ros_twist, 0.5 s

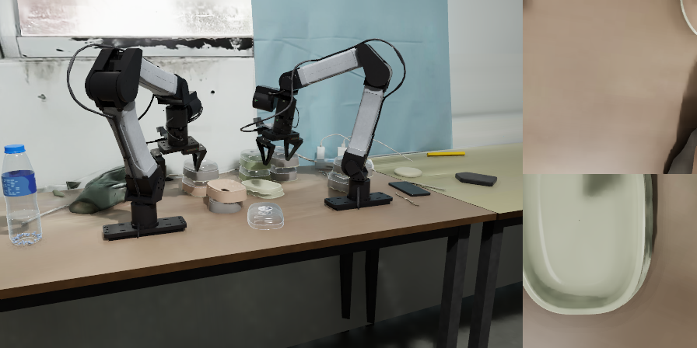R 179 -121 118, 18 10 -98, 39 -92 -2, 97. L 176 183 107, 23 -6 -97, 15 -98 9, 98. Camera -1132 434 429, 90 -35 -25, -36 -93 0

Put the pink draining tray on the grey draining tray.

right_twist: {linear: {x: -0.003, y: -0.001, z: 0.005}, angular: {x: 0.00, y: 0.00, z: 0.00}}
right_gripper: {position: 0.098}
left_twist: {linear: {x: 0.000, y: 0.000, z: 0.000}, angular: {x: 0.00, y: 0.00, z: 0.00}}
left_gripper: {position: 0.098}
